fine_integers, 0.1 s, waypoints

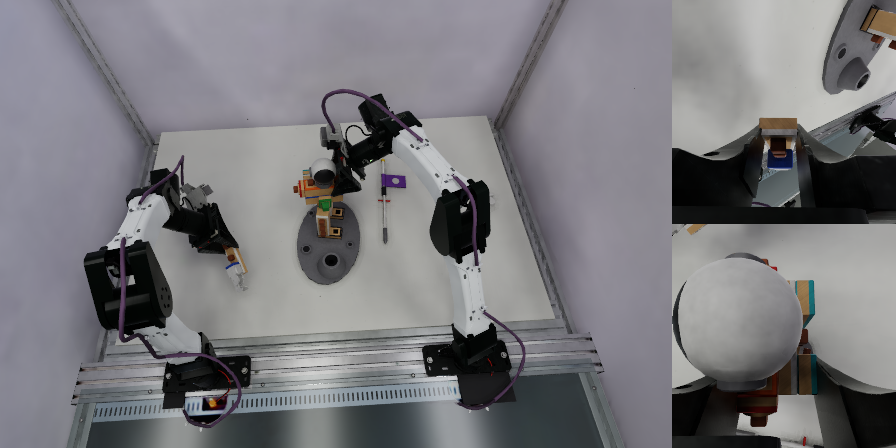R 411 -12 177, -9 85 -52, 100 8 -5, 63. L 286 255 102, 17 -54 -82, 15 -81 57, 31. Camera -179 4 974, 50 -2 -86, -6 -100 -1
41146,-1202,17714,-15355,-16229,-8094,6310,28619,25477,10191,25294,2562,1559,3090

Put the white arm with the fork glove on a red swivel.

41132,-1180,17720,-15379,-16341,-8099,2181,30944,23311,11248,23962,-1414,3234,0
